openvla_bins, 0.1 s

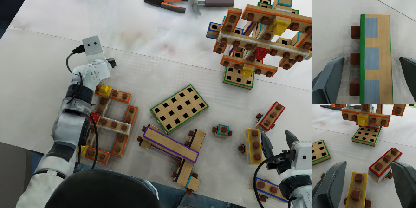R 291 76 556, -5 -75 65, 100 -5 2, 55. L -184 -130 773, -17 -26 95, 96 -27 10, 67. Camera 687, 0 -38 -92

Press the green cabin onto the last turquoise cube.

128 128 128 128 128 128 172 128 128 128 127 128 128 78
